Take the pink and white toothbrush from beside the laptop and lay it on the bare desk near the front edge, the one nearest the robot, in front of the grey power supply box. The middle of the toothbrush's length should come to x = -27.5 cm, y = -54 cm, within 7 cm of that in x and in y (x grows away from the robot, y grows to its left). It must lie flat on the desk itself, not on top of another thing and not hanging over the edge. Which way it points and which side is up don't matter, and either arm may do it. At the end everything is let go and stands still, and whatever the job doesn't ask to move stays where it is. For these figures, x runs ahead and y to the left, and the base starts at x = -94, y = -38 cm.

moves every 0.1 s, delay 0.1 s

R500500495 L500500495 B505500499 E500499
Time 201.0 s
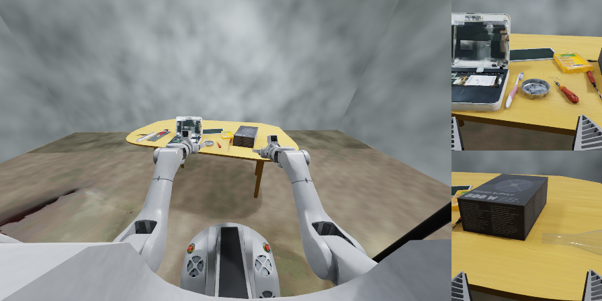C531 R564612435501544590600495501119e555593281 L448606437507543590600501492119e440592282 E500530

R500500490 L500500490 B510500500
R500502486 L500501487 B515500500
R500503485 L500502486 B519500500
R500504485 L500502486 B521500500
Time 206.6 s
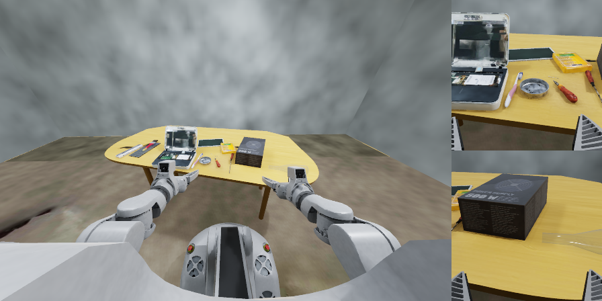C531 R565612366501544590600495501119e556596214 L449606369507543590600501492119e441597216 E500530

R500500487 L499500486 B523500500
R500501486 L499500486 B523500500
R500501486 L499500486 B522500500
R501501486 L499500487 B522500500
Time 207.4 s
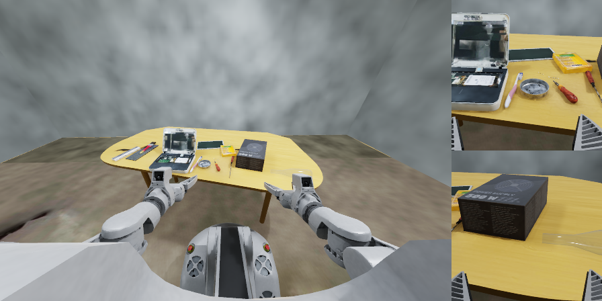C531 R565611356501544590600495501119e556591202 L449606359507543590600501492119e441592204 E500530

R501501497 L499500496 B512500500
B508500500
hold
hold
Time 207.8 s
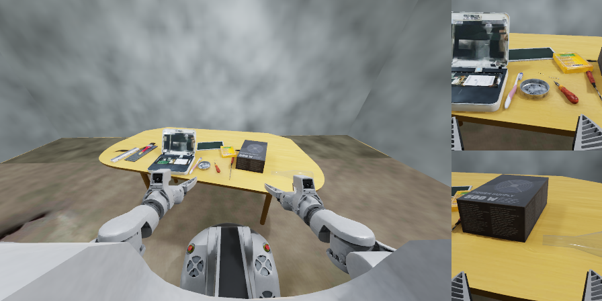C531 R565612355501544590600495501119e556589200 L449606357507543590600501492119e441591201 E500530

hold
hold
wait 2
L498505508499500500460
L497511515498500500460
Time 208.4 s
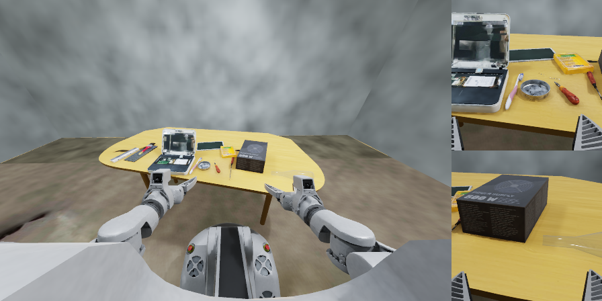C531 R565612355501544590600495501119e556589200 L449606357507543590600501492110e441591203 E500530

L494521530496499500460
L492528541495499500460
L490532551495499500462
L490534554494499499485
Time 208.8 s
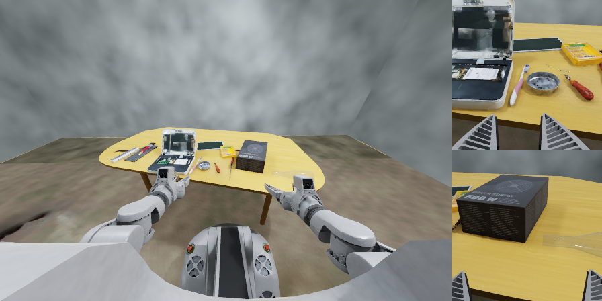C531 R565612355501544590600495501119e556589200 L446615369505548587600502493036e440597217 E500530

L491532553494500499500
L492528550495500499500
L494521538496500499500
L497514527
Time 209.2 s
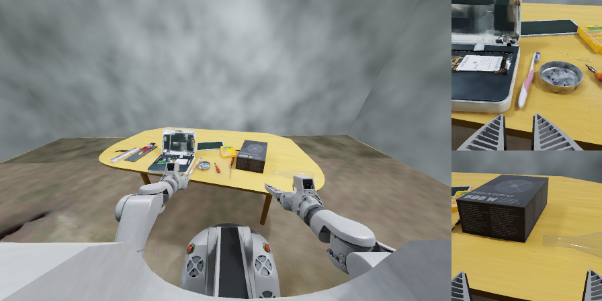C531 R565612355501544590600495501119e556589200 L441627386504555584600501494028e439602237 E500530

L500507513
L501502505
L502500501
L502500501
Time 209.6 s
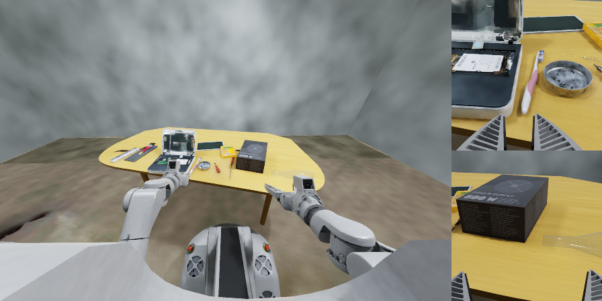C531 R565612355501544590600495501119e556589200 L440631392504556583600501494028e438602243 E500530

L502501501
L502501501
hold
hold
hold
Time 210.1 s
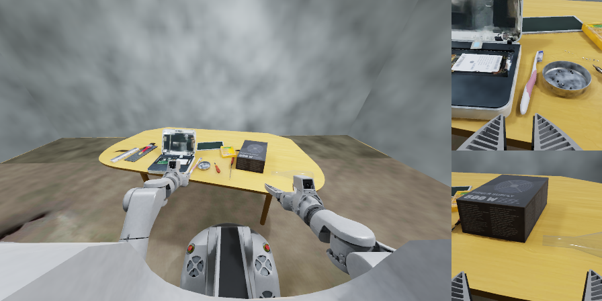C531 R565612355501544590600495501119e556589200 L440631393505556583600500494028e438602244 E500530

hold
L504512509501499500500
L507523518503499500500
L506518513
L501512511
L502511514
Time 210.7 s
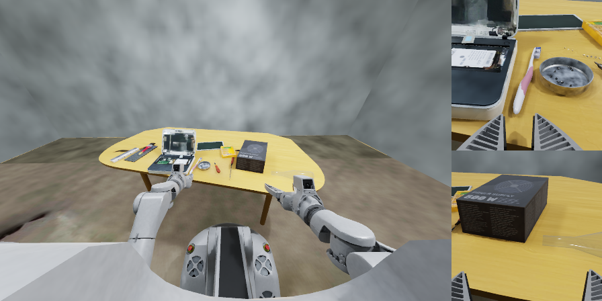C531 R565612355501544590600495501119e556589200 L443637397505554584600499494028e440602244 E500530

L502509515
L502504513
L501501511
L502500511
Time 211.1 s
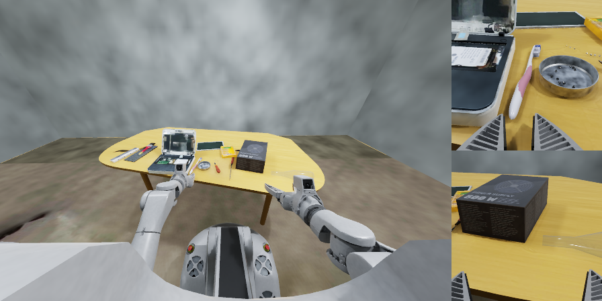C531 R565612355501544590600495501119e556589200 L444641402505554584600499495028e440602249 E500530

L502499509
L503499506
L502499504
L502500504
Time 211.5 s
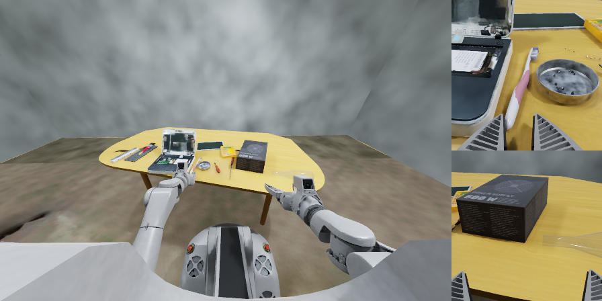C531 R565612355501544590600495501119e556589200 L445641405505554584600499495028e441602252 E500530

L502500509
L501499512
L501499512
L501499510
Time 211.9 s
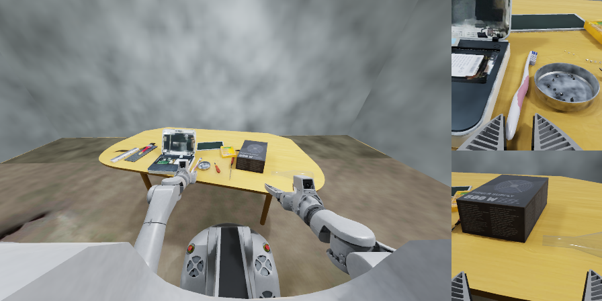C531 R565612355501544590600495501119e556589200 L446641409505554584600499495028e441601255 E500530

L501499508
L500499507
L500499507
L500499508
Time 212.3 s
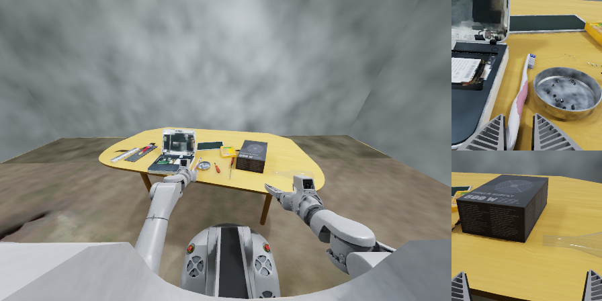C531 R565612355501544590600495501119e556589200 L446641411505554584600499495028e442601258 E500530

L500499506
L500499503500499501471
L500500501500499501471
L500500500500500501488
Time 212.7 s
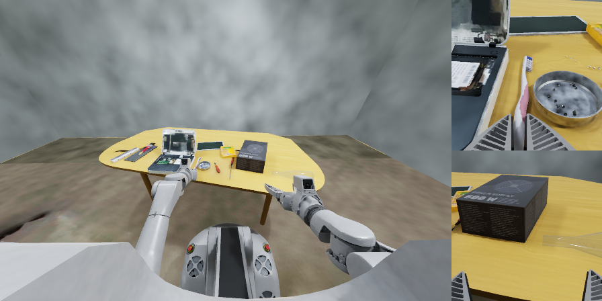C531 R565612355501544590600495501119e556589200 L446640414505554584600499495012e442600260 E500530

L499500500500500501488
L499500500500500501488
hold
hold
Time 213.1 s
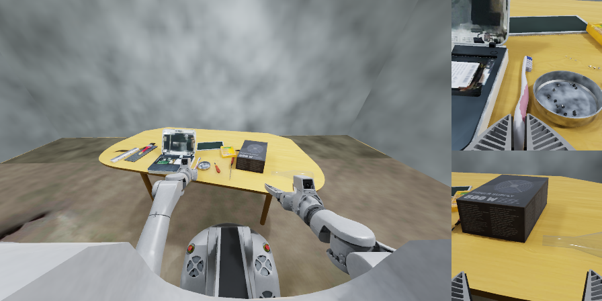C531 R565612355501544590600495501119e556589200 L446641414504554584600500495012e442600260 E500530

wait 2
L507481491500505500490
L514462483500510500490
L519466478500515500490
L524479476500519500490
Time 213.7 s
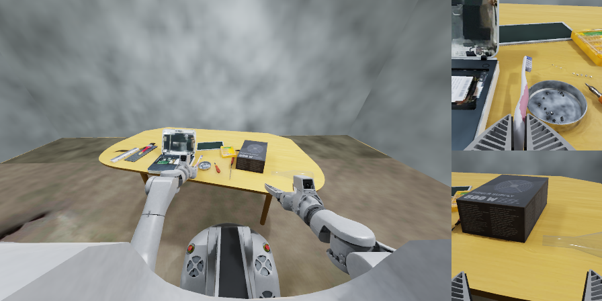C531 R565612355501544590600495501119e556589200 L450632410512554583599500486012e437600258 E500530

L524490476500520500490
L523493478500519501490
L525496480500519501490
L527496480500520500490
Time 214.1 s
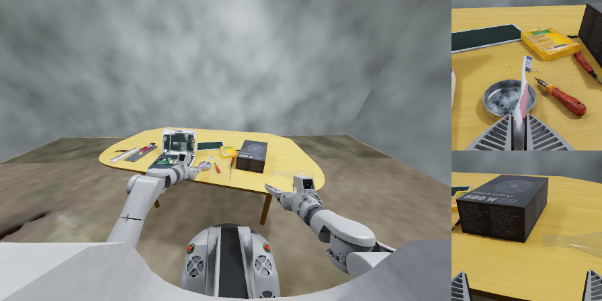C531 R565612355501544590600495501119e556589200 L460627403534554577591500460012e424596255 E500530

L529499479500520500490
L529501479500520501490
L531501480500520500490
L531499483500519500490
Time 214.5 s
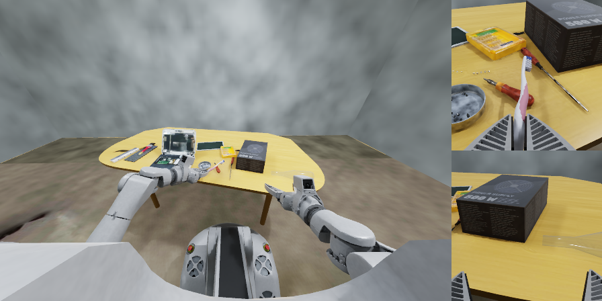C531 R565612355501544590600495501119e556589200 L473627396554554564576500435012e414591256 E500530

L519498491500511500490
L520497495500511500490
L532498492500515499490
L525496496501512499490
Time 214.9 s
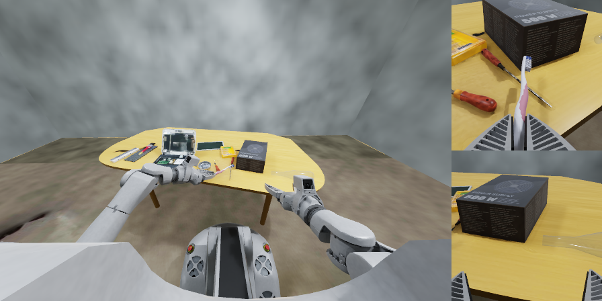C531 R565612355501544590600495501119e556589200 L484628392566555552562500421012e410587261 E500530

L524496501501510500490
L532499501500511500490
L536498503501513499490
L535499506501512499490
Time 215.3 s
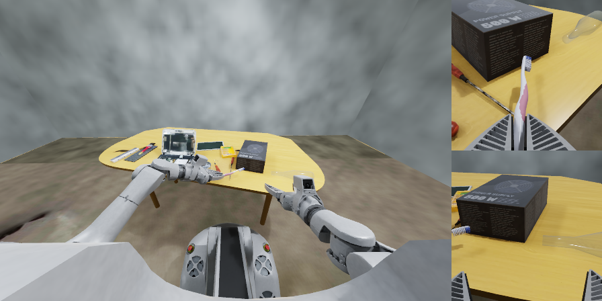C531 R565612355501544590600495501119e556589200 L496629391574555540548499412012e410584270 E500530

L535500507501510500490
L536500506501510500490
L524498505501507499490
L523500506501506499490
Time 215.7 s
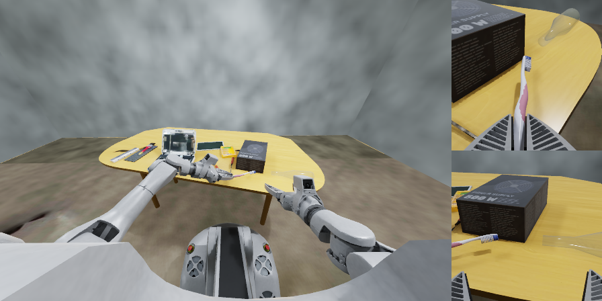C531 R565612355501544590600495501119e556589200 L510631393579555529535499406012e415581282 E500530

L528506504501506500490
L530505503501507500490
L525503504500506499490
L514499504500503499490
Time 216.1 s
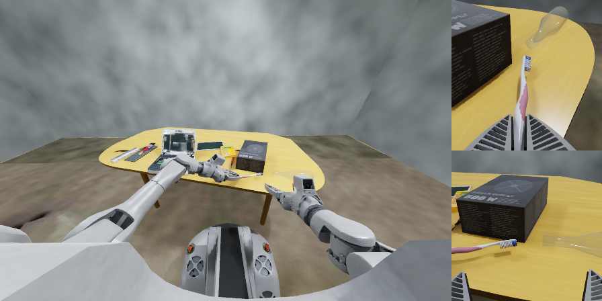C531 R565612355501544590600495501119e556589200 L519633394580555523527500404012e420580289 E500530

L509503503
L508508501
L508510501500501500490
L506507501
